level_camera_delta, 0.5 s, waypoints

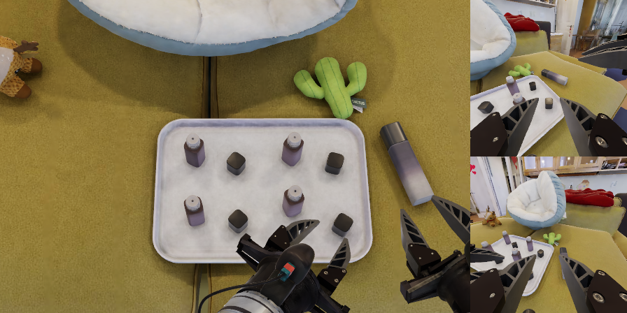R 225 755 286, -34 31 89, 93 -2 36, 43. L 113 802 275, 56 41 72, 79 0 -62, 37. Camera 895, 0 90 44, 100 0 0

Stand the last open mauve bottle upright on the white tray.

R500500500500500499501 L496480494500500500506
